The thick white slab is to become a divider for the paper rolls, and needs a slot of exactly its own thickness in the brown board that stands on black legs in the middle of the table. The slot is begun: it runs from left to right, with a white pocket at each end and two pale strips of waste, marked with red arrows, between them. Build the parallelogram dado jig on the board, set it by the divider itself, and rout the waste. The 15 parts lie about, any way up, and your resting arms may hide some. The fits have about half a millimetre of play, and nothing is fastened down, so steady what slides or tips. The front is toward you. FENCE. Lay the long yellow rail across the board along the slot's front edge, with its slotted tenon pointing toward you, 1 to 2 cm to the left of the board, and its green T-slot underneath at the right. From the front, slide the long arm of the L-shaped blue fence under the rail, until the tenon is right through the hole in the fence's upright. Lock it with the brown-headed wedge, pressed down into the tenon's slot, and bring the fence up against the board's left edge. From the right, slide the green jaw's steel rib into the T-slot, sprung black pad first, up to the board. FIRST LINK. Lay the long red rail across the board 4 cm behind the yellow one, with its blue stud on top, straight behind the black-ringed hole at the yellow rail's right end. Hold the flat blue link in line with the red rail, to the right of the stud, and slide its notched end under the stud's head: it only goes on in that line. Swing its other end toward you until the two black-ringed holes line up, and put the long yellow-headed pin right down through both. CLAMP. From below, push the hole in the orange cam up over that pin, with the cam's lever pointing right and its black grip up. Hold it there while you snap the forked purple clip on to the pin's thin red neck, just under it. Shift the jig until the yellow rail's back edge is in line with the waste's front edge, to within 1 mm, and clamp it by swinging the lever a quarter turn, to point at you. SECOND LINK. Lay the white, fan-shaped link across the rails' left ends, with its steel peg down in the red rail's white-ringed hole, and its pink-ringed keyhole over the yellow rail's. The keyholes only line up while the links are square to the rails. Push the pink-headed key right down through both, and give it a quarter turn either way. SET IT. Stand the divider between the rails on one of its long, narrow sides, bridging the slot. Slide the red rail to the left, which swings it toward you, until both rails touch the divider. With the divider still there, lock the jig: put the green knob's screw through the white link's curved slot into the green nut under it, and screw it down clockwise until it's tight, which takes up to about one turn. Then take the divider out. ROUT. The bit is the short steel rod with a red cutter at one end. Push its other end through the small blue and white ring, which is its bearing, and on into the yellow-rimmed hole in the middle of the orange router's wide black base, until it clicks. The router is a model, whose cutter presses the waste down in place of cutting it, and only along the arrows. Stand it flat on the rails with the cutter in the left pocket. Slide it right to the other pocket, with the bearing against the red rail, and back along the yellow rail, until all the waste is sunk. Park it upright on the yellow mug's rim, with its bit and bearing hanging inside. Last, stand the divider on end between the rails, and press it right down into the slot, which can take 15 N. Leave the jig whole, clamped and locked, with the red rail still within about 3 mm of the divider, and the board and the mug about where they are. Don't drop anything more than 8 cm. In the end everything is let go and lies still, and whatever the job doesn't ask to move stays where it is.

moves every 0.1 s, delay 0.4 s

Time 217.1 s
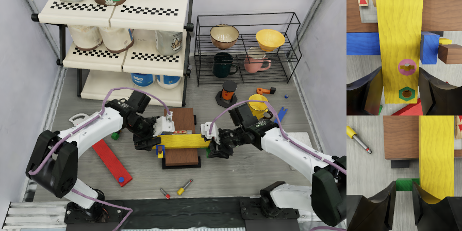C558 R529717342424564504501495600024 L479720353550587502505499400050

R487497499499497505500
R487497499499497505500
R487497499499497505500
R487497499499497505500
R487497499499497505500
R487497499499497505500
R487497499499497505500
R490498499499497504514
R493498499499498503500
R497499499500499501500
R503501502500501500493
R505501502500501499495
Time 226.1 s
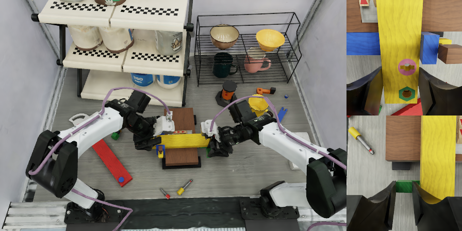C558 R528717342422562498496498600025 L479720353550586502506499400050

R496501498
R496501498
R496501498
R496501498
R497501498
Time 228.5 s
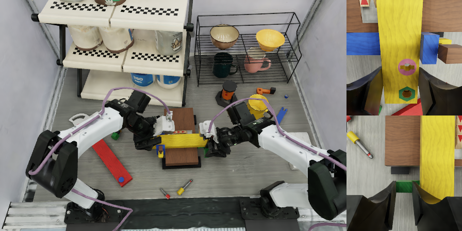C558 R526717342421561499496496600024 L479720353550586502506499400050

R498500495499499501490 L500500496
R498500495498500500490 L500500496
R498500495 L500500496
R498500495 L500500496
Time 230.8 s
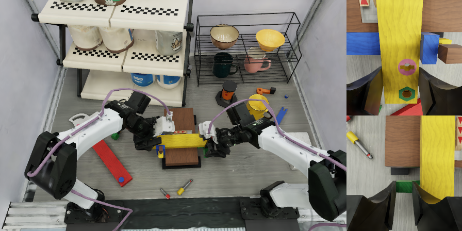C558 R526717342421561500496495600025 L479720353550586503506500400050

R506502499497502498500 L490503508500493503500
R506502498497502498500 L490503507500493503500
R507502499497502497500 L491503506500494503500
R507502499497503498500 L491503506500495503500
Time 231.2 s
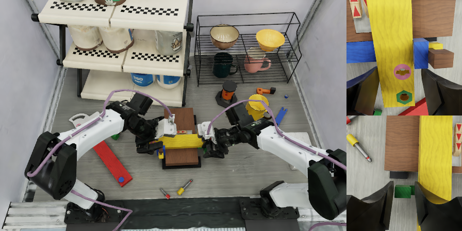C558 R524716342419559499494493600032 L481719351552585500500500400064

R506501499498502498500 L492502506501496503500
R505501499498502498500 L494502505501497503500
R504500500 L497502503501498503500
R503499501 L498501502
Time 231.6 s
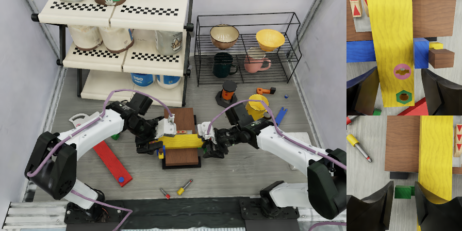C558 R524717342419559498493493600032 L481720351552585500502499400064

R501498502
R500498503
R500498503
R500498503
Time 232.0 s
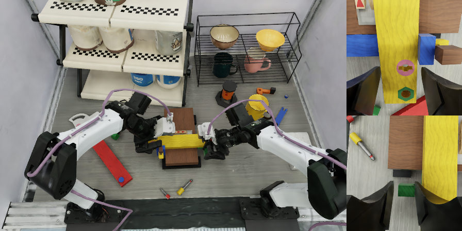C558 R525717341420560497493496600032 L479720352550586502505499400064

R500498503
R500498503
R500498503
R500499502
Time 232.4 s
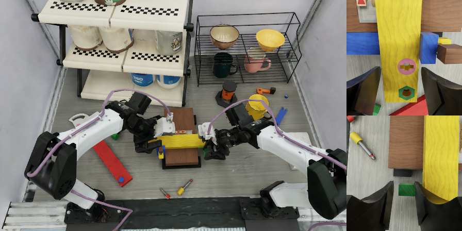C558 R525717341420561497494496600032 L479720352549587503506500400064

R499498502
R500498503 L501495501
R500498503 L500491502
R500498503 L500488503
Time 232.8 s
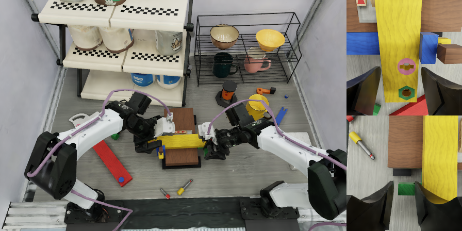C558 R526717341421561498494496600032 L479720352549587503506500400064

L502484504
R505494501 L502483504501500498500
R510488502 L501482503
R511484503500500499500 L500484502
R508483501 L500485502
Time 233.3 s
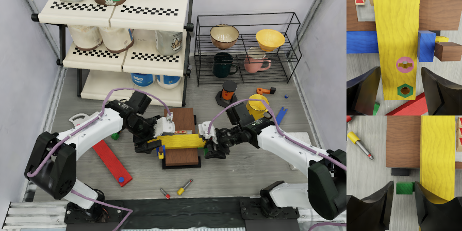C558 R526717342421561499495495600032 L479719352549587502506499400064

R504486499500498499500 L500486503501499498500
R503489499 L500486503
R503490499 L501486504502499498500
R503491499500498499500 L501486504502499498500
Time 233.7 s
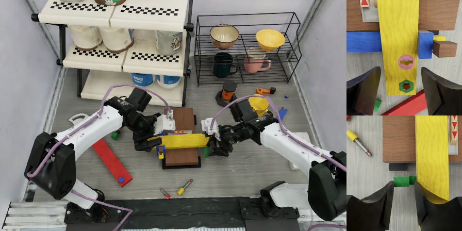C558 R528714343422562501498496600032 L479716352548587501506498400064

R503491500 L500487504502499498500
R502492500 L500487505502499498500
R502496499 L500488505503499498500
R501500498 L501489505503499497500
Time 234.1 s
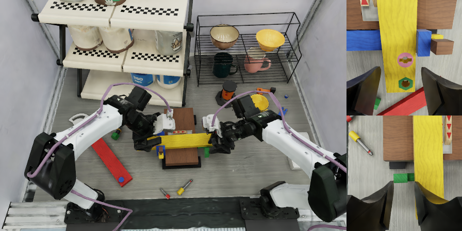C558 R530710344422563501498497600032 L478715352548588501506497400064

R500501497 L501490505503499497500
L501490505503499497500
L501490505503499497500
L501491504502499498500
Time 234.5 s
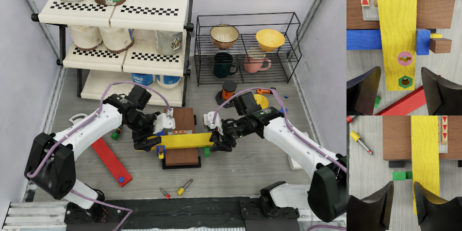C558 R530708345422563501498496600032 L478714352548588500506497400064

L502493503
L502497501
hold
L500501498
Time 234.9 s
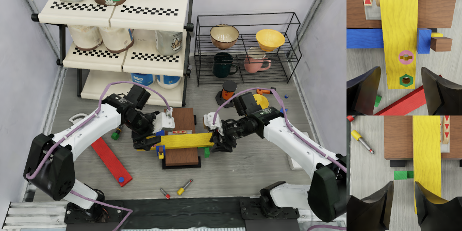C558 R530708344423563500497497600032 L478713352549587502507498400064

L500501498
L500501498
hold
hold
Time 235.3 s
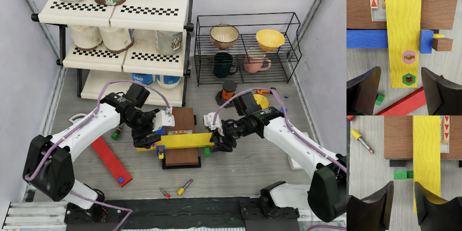C558 R530708344423563500497496600032 L478711353549587503507500400064

R486483512499505493540 L495490503502497498500
R474467525498509487540 L489478508504493497500
R458452535500515482537 L476469517506484495500
R453451535500521480511 L467464524507477494500
R450464527500528480506 L452464530508469494500
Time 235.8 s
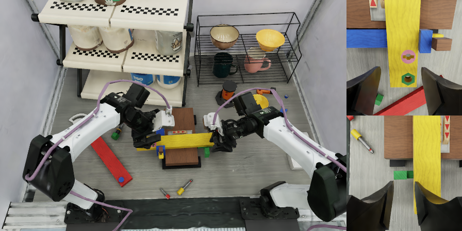C558 R530708344423564500497496600038 L478711353549587503508499400064

R447473523501533482500 L442466531507463494500
R441490517503536487500 L433466529508459494500
R436500515505538492500 L429465526509457494500
R433513510507538498500 L426464519510457494500
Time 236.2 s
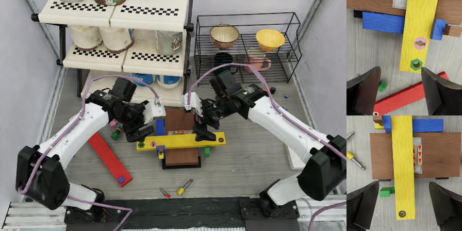C558 R513691354430571506501492600080 L470703358552584517524505403064

R428517509510537504500 L424463515511456494500
R427522504512535510500 L423462508512456495500
R426523501514533515500 L423461504513455495500
R433521498513531519500 L424460496514455496500
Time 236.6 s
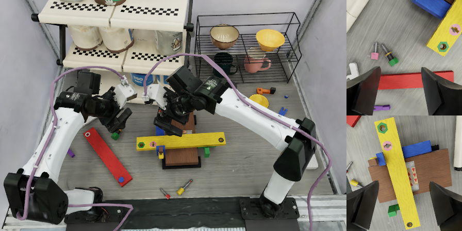C558 R491687355443579521522489597080 L449692365545578544562508422064

R440520496513528520500 L424460490515455497500
R449521492511526521500 L426458482517454498500
R455524489510525520500 L427456477518454498500
R459527483508524521500 L431454469520454500500
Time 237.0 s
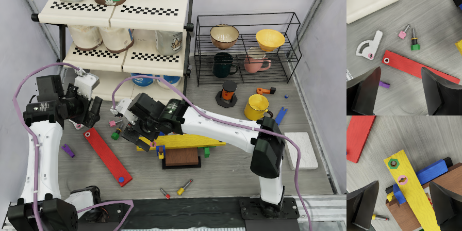C558 R470698350449577538543484589080 L426682365524570567591508459064

R461526478508523522500 L433452463521454501500
R464530480507521523500 L442454459521456503500
R466532485507520523500 L449454457520458504500
R473532502506517518500 L461460463518465505500
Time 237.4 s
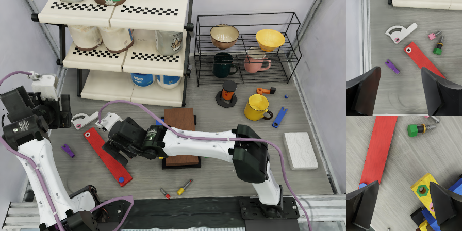C558 R454707343447567552559486579080 L405671356492559580600506506064

R479529517505514514500 L467464468516470505500
R489515521505512510500 L476474482511481505500
R493500517505510509500 L481482493507489504500
R497488516505509509500 L485487501504494504500
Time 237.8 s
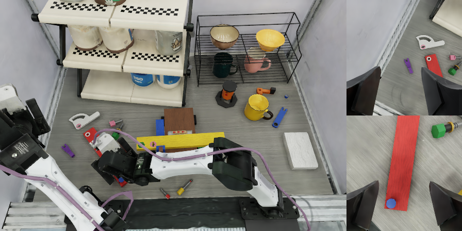C558 R443720333444558559569493572080 L390660340456545578587501549064

R498485515505509508500 L486488502503496505500
R500487514504508507500 L486488502502496505500
R501488514504508506500 L486488502502496506500
R502490513504507505500 L487489502501497505500
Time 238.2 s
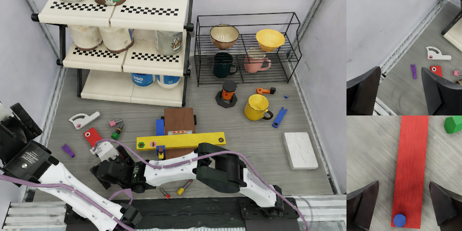C558 R439729333444556562572495569080 L387655333442537572577496564064

R503492510503506503500 L490491502501498504500
R503496506502504502500 L493494502
R504499502 L497497501
R503500500
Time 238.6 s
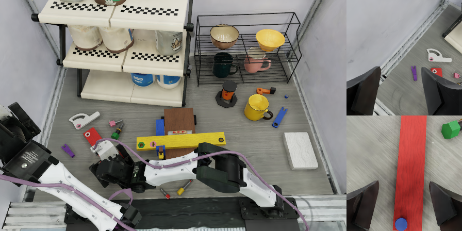C558 R438727335444552564574497567080 L386653333439535571575496566064

R503501498
R501499498 L502501500
R500498498 L502501500
R500498498 L502501500
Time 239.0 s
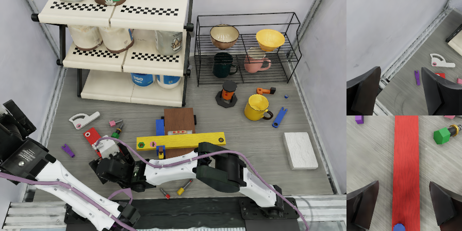C558 R438725337445549568578498563080 L383652334437533570574498567064

R500498498 L502501500
R500498498 L502501500
R500498498 L502501500
R500498498
R500498498
R500498499
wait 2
R500502499
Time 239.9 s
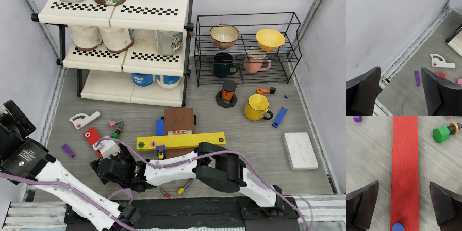C558 R439726337446549568578498563080 L383651334437533571574498567064

R500502499
hold
hold
L500502499
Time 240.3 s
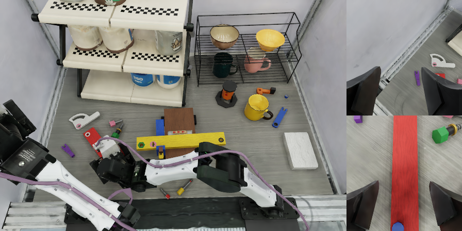C558 R439725337446549568578498563080 L383651334437533571574498567064

R495507505
R491513511
R486517518
R482520523
R480522522
R483522518
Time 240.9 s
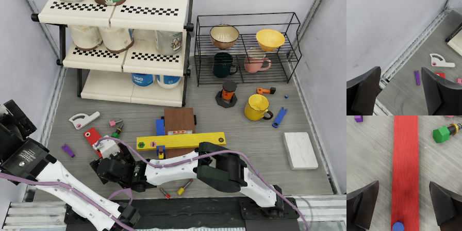C558 R439725337445549568577498564080 L384651334437533571574498567064

R484518514
R485514512
R486512511
R487512511
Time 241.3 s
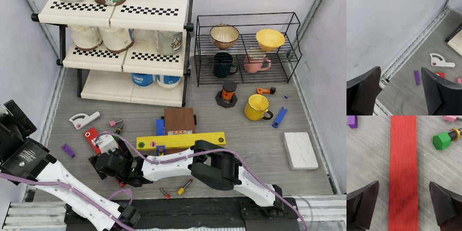C558 R436729342446550568578499563080 L384652334437533571574498567064

R488514511
R488515512
R490515511
R492513509
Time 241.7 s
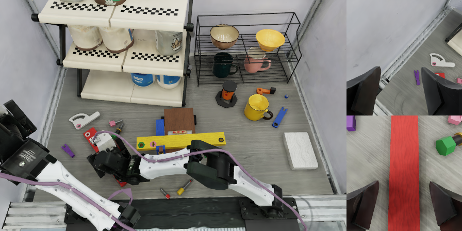C558 R433731344446550568578499563080 L384652334437533571574498567064

R493512507
R494511506
R494511505
R494511505
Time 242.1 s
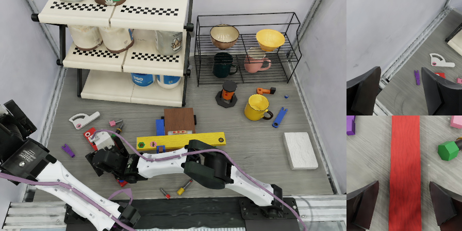C558 R432732346445550568578499563080 L384652334437533571574498567064

R495510505
R497506504
R498500502
R499499501
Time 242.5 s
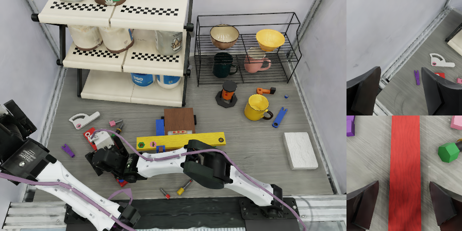C558 R431732347445550568577499563080 L384652334437533571574498567064

hold
hold
R500500499500500500460
R500500499500500500460
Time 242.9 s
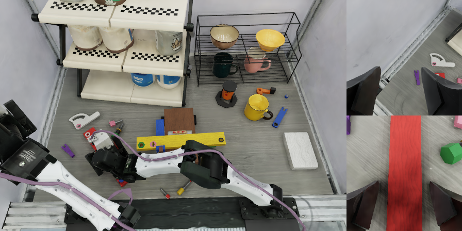C558 R430735348446550568577498564080 L384652334437533571574498567064

R500500499500500500460
R500500499500500500460
R500500499500500500460
R500501499500500500460
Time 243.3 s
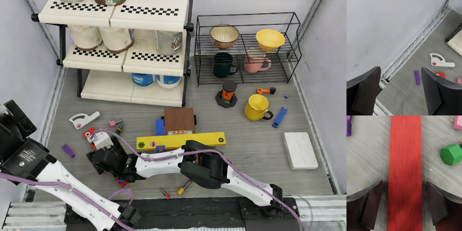C558 R430734348445549568577498563060 L384652334437533571574498567064

hold
hold
hold
hold
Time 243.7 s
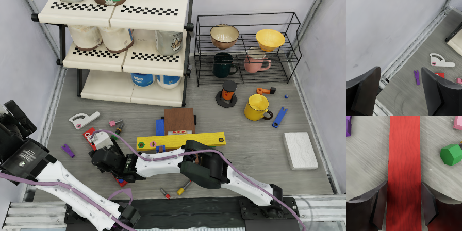C558 R430734348445549568577498563050 L384652334438533571575498567064

R498465500501500504490
R497429501502500508490
R506381502503492510490
R515334504504484512490
R525323505505472511490
R537339507506465507490
R548380500509460501490
R554424489510457493490
R557463481509455488490
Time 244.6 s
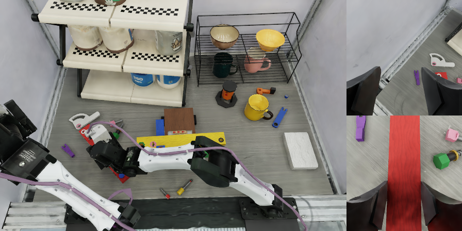C558 R432715347439549563572499570050 L384652334438533571575498567064

R560482478508453486490
R566502489506455488490
R571513502504458490490
R574525514501466493490
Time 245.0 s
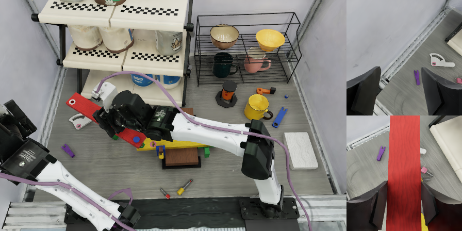C558 R444675354420539545548497588050 L384652334438533571575498567064

R572529519499472496490
R569530519498478499490
R565526517497483502490
R564521516497487505490
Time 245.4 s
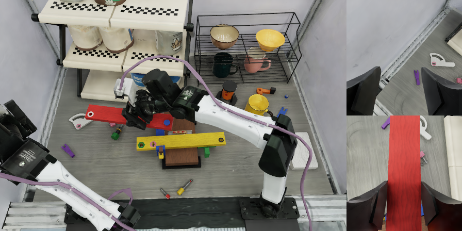C558 R464678358415551517514490599050 L384652334438533571575498567064

R564520515497489508490
R558526508496491509490
R550532503496492510490
R527534492497492509490
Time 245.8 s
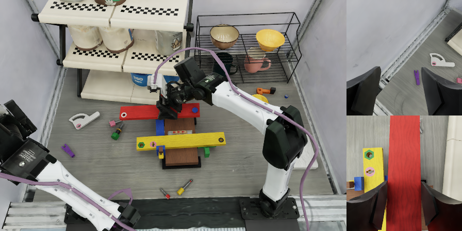C558 R487692372418557505502493600050 L384652334438533571575498567064

R507532488499491509490
R493517487500491509490
R490504488500492509490
R491493490500494508490
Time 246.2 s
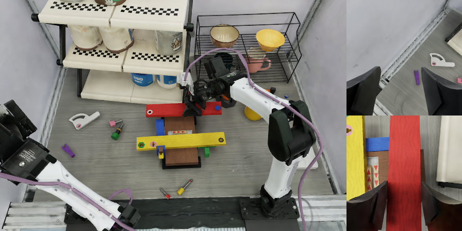C558 R508704381417556504503497600050 L384652334438533571575498567064

R492490489500494508490
R493492487498495507490
R494493486497495506490
R495493486497496505490
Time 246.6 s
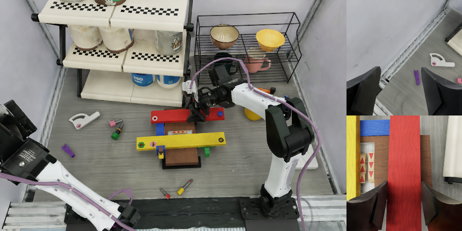C558 R510713380416554502500497600050 L384652334438533571575498567064

R495492490498496504490
R497492492499498503490
R498493495
R499494496
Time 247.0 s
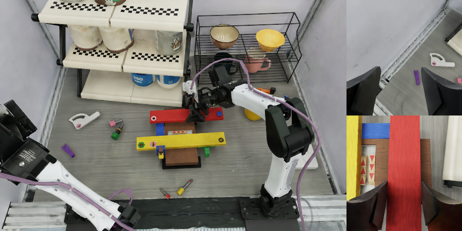C558 R509713380414552500498497600050 L384652334438533571575498567064

R499495498
R499498499
hold
hold
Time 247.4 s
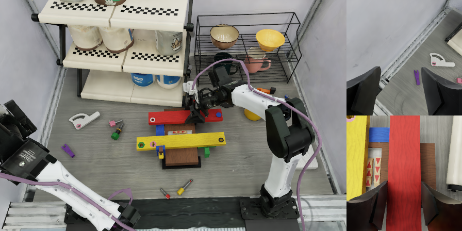C558 R508711378413549497496498600050 L384652334438533571575498567064

R501502500
R501502501
R501502500
R501502500
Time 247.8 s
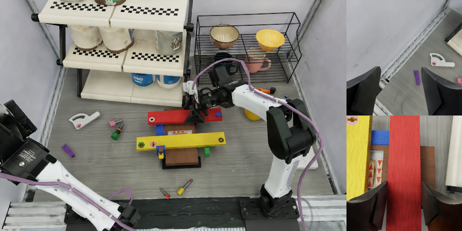C558 R508710377413548497495497600050 L384652334438533571575498567064

R501502501
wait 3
R501506500
R500510500500499499490
R500512499
R499512501
R499514501
R498514501
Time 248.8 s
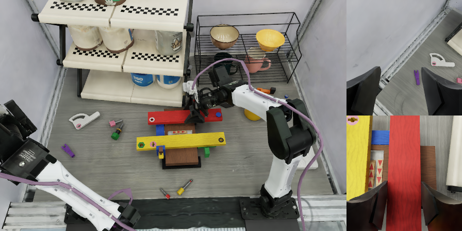C558 R508711377413549497495498600050 L384652334438533571575498567064

R498515502500499500490
R498516503
R498514504
R498514503
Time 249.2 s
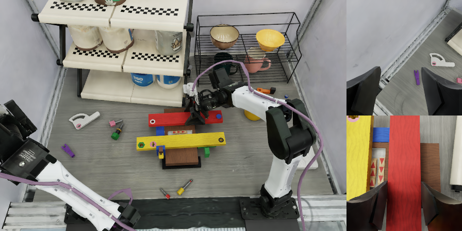C558 R508712376413549496495499600050 L384652334438533571575498567064

R498511503
R498510503
R499510502
R499510502
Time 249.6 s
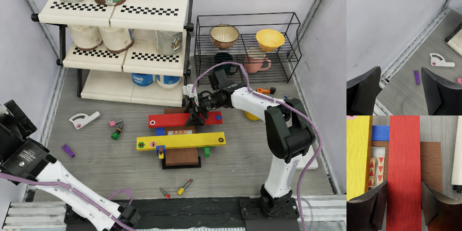C558 R508714376413549496495499600050 L384652334438533571575498567064

R499509501
R499505501
hold
hold
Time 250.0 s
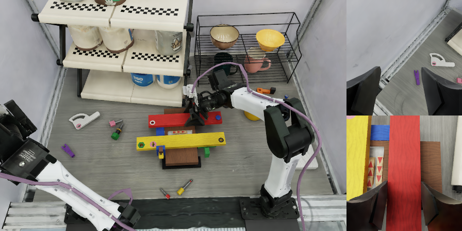C558 R508715376413549496495499600050 L384652334438533571575498567064

hold
R500500499500500500517
R500500499500500500517
R500500499500500500516
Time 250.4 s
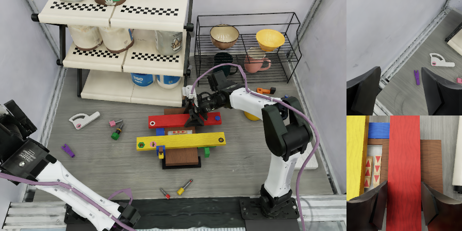C558 R508716377413549496495499600050 L384652334438533571575498567064

hold
R501501498
R501501498
R501501498
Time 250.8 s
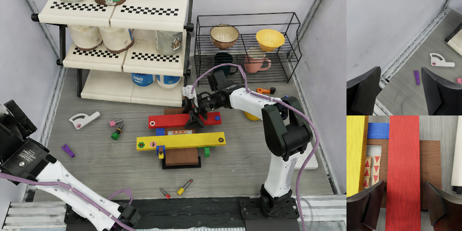C558 R508716377413549496495498600065 L384652334438533571575498567064

R501501498
hold
hold
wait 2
R505493501
